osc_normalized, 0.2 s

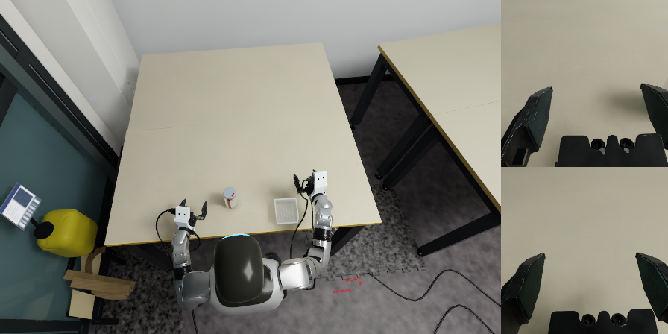R 399 -273 126, 97 18 -19, 16 -98 -11, 82. L 336 180 94, 95 -27 -15, -26 -96 8, 82. Camera -111 -23 1099, 50 -3 -86, -10 -99 -2

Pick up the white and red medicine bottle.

[-0.006, 0.060, 0.020, 0.019, 0.024, 0.047, -1.00, -0.081, -0.099, -0.002, 0.003, -0.002, -0.037, -1.00]
